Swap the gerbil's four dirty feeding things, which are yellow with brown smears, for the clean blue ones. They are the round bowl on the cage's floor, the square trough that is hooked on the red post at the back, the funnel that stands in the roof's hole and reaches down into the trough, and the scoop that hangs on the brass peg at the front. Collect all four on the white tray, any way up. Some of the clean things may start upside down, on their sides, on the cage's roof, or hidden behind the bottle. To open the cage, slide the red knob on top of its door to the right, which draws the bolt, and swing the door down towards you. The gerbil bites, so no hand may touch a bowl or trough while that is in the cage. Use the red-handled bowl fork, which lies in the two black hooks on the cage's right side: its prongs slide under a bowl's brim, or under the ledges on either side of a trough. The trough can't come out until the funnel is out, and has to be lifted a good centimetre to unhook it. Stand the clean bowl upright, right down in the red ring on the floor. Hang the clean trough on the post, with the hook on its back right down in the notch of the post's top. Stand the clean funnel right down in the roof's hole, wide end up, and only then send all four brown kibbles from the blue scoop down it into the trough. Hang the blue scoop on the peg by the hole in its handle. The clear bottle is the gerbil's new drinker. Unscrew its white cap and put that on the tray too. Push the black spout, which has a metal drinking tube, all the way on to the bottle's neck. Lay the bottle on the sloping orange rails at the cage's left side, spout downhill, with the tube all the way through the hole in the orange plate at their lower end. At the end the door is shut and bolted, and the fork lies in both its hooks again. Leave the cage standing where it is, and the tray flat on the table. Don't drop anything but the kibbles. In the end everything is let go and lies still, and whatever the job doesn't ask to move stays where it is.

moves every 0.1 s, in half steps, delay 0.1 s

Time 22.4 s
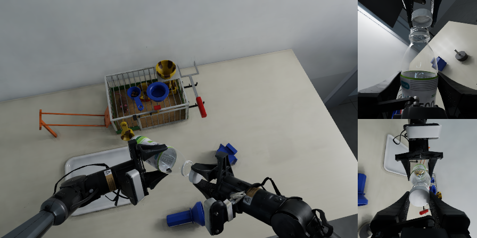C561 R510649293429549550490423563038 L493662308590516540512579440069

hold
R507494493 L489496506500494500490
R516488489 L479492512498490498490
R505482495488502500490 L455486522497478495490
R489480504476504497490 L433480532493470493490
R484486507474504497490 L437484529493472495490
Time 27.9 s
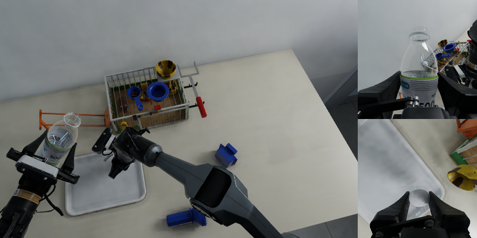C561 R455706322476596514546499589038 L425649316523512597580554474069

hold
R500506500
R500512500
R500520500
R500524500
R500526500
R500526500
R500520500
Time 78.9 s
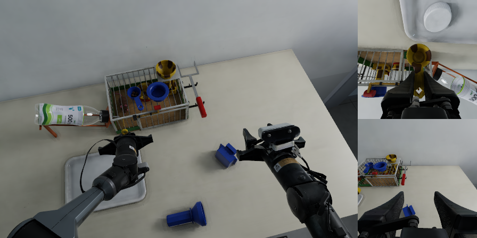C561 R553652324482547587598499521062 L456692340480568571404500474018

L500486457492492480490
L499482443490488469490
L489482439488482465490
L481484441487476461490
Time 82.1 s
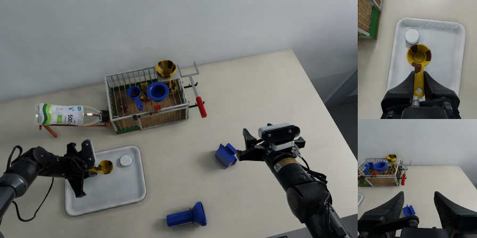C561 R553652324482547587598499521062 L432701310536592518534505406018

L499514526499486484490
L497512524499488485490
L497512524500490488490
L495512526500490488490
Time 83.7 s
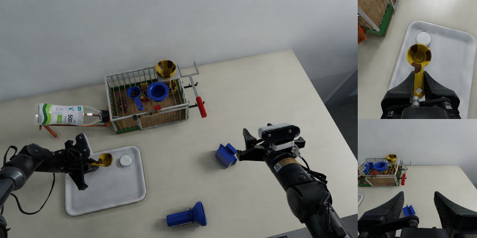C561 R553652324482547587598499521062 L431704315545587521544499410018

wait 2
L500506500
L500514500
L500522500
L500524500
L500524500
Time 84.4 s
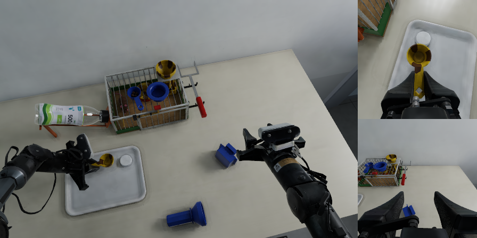C561 R553652324482547587598499521062 L431706315546587520544498410018

L498524498
L499524496
L501524494
L501524494498498500490
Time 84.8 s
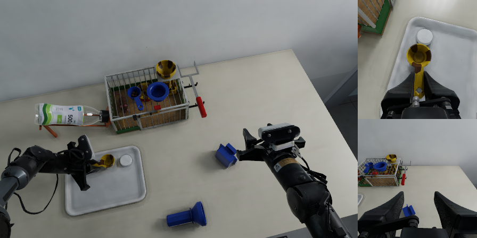C561 R553652324482547587598499521062 L431709316545587521544499410018

L501520494
L501514494
L499508496
L499506496
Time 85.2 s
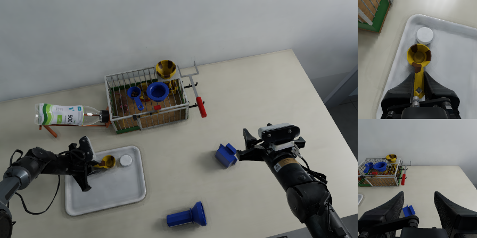C561 R553652324482547587598499521062 L431711316546586521544498410018

L499506496
L499506496500500502515
L499504496500500502515
L500502498500500500511
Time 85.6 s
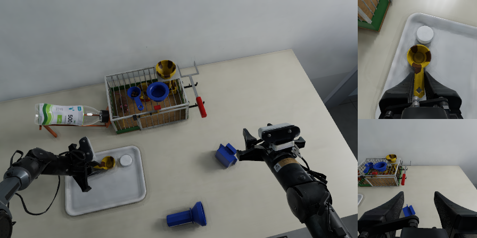C561 R553652324482547587598499521062 L431712315545587521545498411031

hold
hold
hold
hold
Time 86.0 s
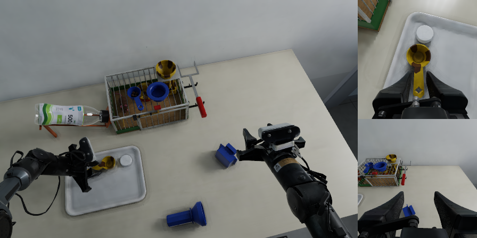C561 R553652324482547587598499521062 L431712315545587521545498411032

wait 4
R490498510498498500500 L494490497
R481494523496494497500 L489480494
R463486544494490497507 L481464490
R450484558491486494507 L476450487
R444484560491484496500 L474444485
R440490560489484496506 L480454488
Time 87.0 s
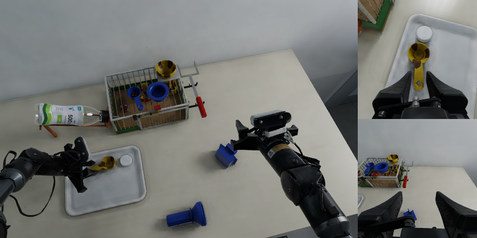C561 R548651331479550584597498525068 L429707314546586521545498411032

R436494559491484496505 L483462491
R431498560489482496500 L487466495
R449500541493486495500 L490472498
R448502539493486497506 L493478503
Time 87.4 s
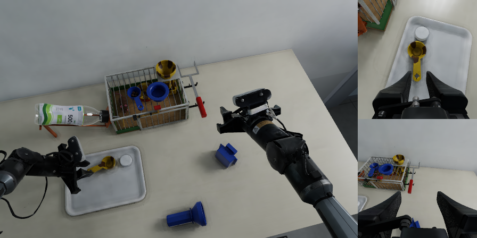C561 R539650342473555579594498533073 L426703312546586520545497411032

R441506544493486497506 L493484503
R431508552493484497500 L495486503
R446506537494486497500 L495486503
R443510532494486497505 L495486503
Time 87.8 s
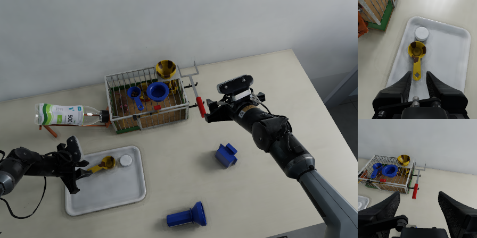C561 R530652350469559575592497540079 L426702312546586520545497411032

R436514535493484497505 L495488503
R425518543493484497500 L498492502
R443512530494486497500
R442516528494486497505
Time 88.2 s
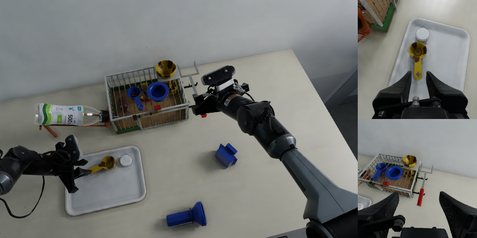C561 R521655357465562570588497547083 L426701312546586521545498411032

R436520528494484497505
R424526534492484498500
R441520521494486499500
R440522517494486499505
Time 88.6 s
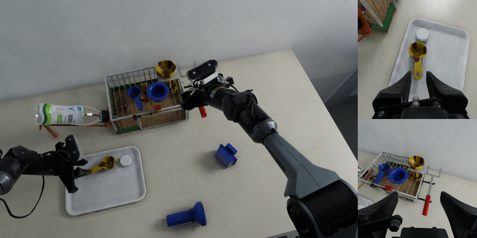C561 R512659363461565565585498553087 L426701312546586521545498411032

R433526520494484497505
R424532524494482497500
R440526513494486497500
R446524508496488499500
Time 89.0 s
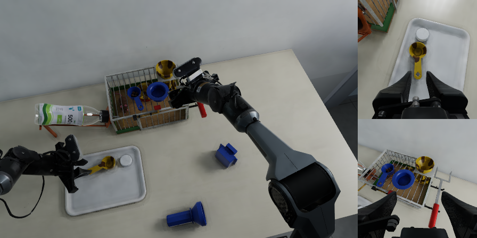C561 R503665367458568560581498559092 L426701312546586521545498411032

R448522506496488499500
R450520507498488500500
R455518504496488499500
R461514503496490499500
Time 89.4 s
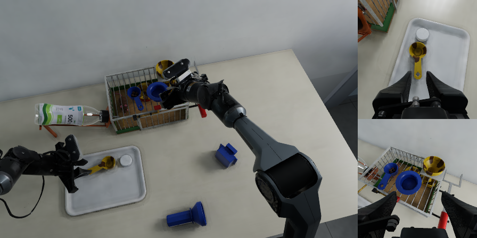C561 R496670369455570556578499563092 L426701312546586521545498411032

R465508500498492500500
R470506498498494500506
R474504497500494500506
R474504497498494500500
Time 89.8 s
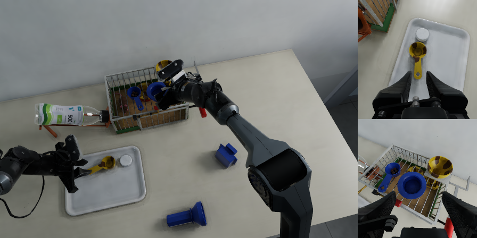C561 R492673370454571554576500565096 L426701312546586521545498411032

R476504495498494500500
R474504497498494500500
R479500494500494500500
R483498493
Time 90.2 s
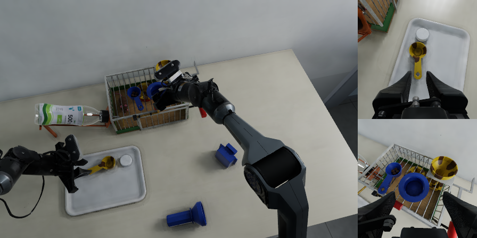C561 R490675371453571552575500566097 L426701312546586521545498411032

R487494493
R489494494
R489494494
R489494494
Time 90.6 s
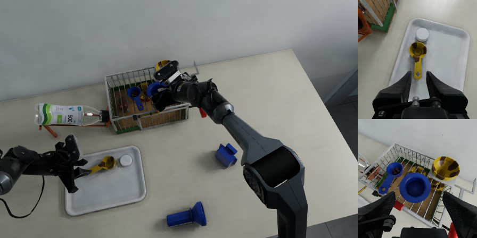C561 R489675371453571552574500567097 L426701312546586521545498411032

R491494496
R494494497
R498496500
hold
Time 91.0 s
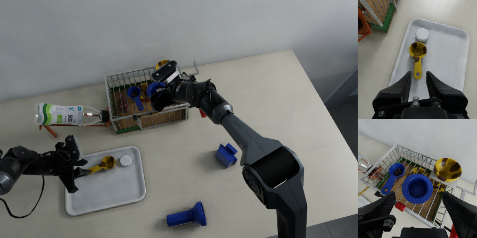C561 R488674370452571552573500568097 L426701312546586521545498411032

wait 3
R498504502
R495508505
R487518514
R482524519
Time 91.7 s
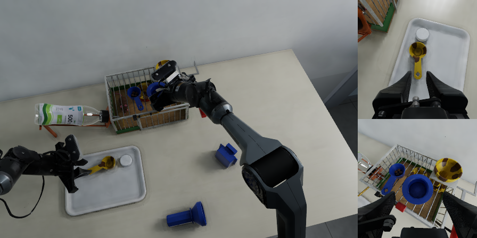C561 R487675371452571552573500568097 L426701312546586521545498411032

R483522515
R485520513
R489516514
R491512515
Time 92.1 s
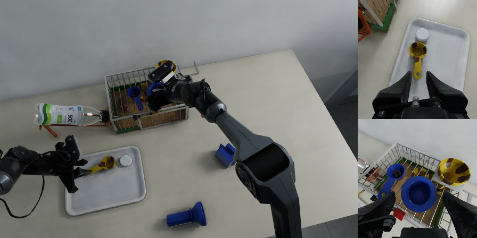C561 R484679373452571551573500569097 L426701312546586521545498411032

R491512513
R491512513
R492512511
R494512511
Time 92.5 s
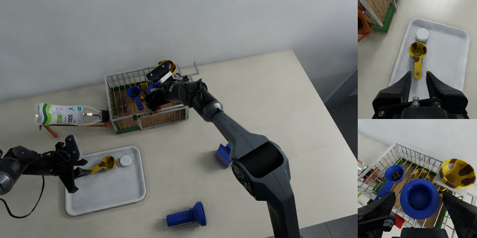C561 R482681374451571551573501569097 L426701312546586521545498411032

R498508510
R500504508
R501500504
R501500504
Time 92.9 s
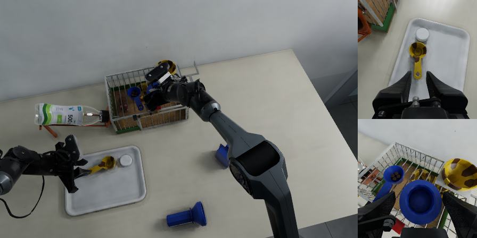C561 R481682375451571550573501569097 L426701312546586521545498411032

R503500505502500500466
R503500505502500500466
R502500502502500500481
R500500502502500500488
